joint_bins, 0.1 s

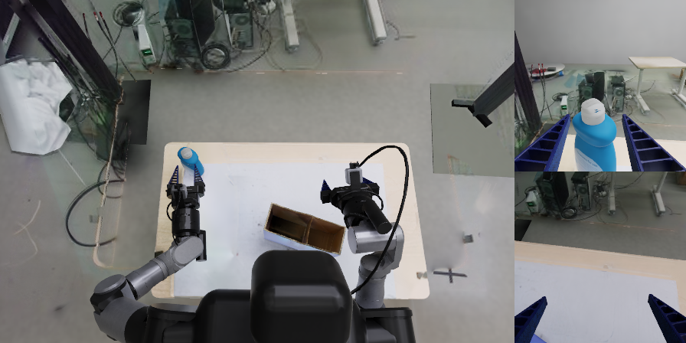R joints -10 -6 -6 -139 -14 87 -93, 434 -212 299, 79 14 -59, 16 -99 -1, 103. L joints -19 47 -54 -89 -72 56 -37, 504 290 215, 100 8 0, 8 -100 0, 57. Camera 57 31 1389, 35 1 -94, 1 -100 -1

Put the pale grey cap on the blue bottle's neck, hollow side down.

done
